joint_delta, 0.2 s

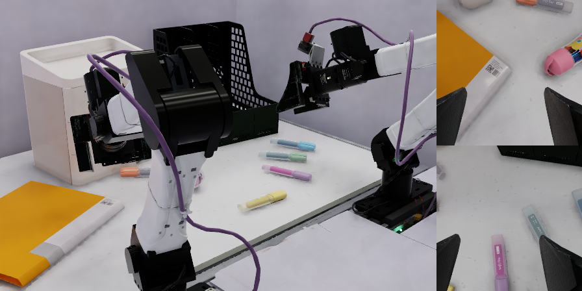R joints -12 48 26 -4 -29 7, 288 -278 153, 87 30 -39, 19 -94 -30, 82. L joints -14 66 33 4 13 2, 325 184 134, 78 -43 -46, -44 -89 8, 82. Camera -589 723 580, 69 -62 -37, -66 -75 0

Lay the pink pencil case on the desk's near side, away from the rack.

L465577581445576610495
